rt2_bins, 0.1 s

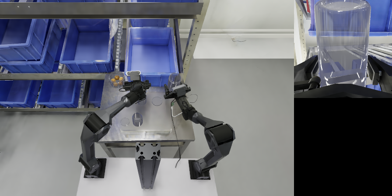R 440 -149 191, 94 33 -7, -33 94 -6, 72. L 455 73 180, 77 12 -63, -13 99 3, 78. Camera -192 5 1004, 55 0 -84, 1 -100 0

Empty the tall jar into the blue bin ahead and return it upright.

0 128 128 116 127 132 127 73 128 128 128 128 128 128 0
